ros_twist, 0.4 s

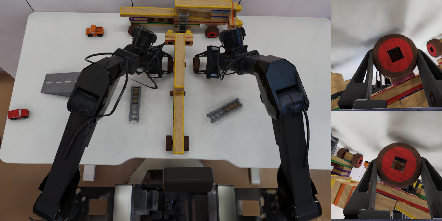R 485 -83 34, 29 63 -71, -93 1 -37, 51. L 485 21 32, 29 -63 -72, 92 -1 38, 51. Camera -1 33 954, 32 0 -95, 0 -100 0

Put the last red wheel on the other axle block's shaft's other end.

right_twist: {linear: {x: 0.002, y: 0.003, z: 0.001}, angular: {x: 0.00, y: 0.01, z: 0.00}}
right_gripper: {position: 0.010}
left_twist: {linear: {x: 0.000, y: 0.000, z: 0.000}, angular: {x: 0.00, y: 0.00, z: 0.00}}
left_gripper: {position: 0.010}
